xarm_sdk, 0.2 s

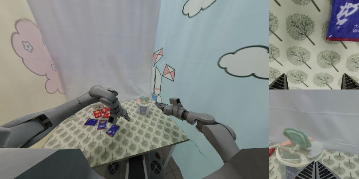R 303 -184 177, 84 46 -29, 48 -88 0, 0. L 238 99 57, 38 -18 -91, 38 92 -2, 91. Base. Camera -238 28 588, 89 -2 -45, -1 -100 2
right.set_servo_cartesian([302.8, -184.4, 177.1, 179.6, -72.9, 29.2])
right.set_gripper_position(0)
left.set_servo_cartesian([238.3, 98.8, 57.2, -178.6, 25.0, 158.2])
left.set_gripper_position(645)
base.move(0.0, 0.0, 0.0)

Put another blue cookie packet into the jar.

right.set_servo_cartesian([303.0, -184.2, 176.9, 179.8, -72.8, 29.0])
left.set_servo_cartesian([211.4, 129.0, 43.2, -178.7, 12.0, 156.5])
left.set_gripper_position(651)
